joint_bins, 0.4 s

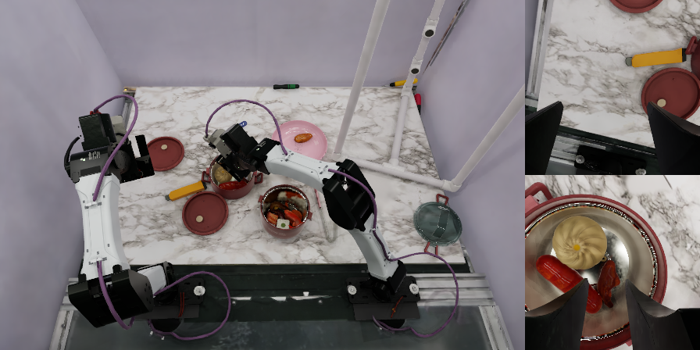R joints 49 130 107 -31 3 -7, 366 114 59, 42 42 -81, 80 -59 11, 39. L joints 15 68 74 -61 -1 0, 258 380 224, 54 15 -83, 27 -96 0, 86. Camera -169 51 972, 49 -2 -87, -1 -100 1

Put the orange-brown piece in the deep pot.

122 108 142 85 133 140 113 120 130 128 130 128 128 255
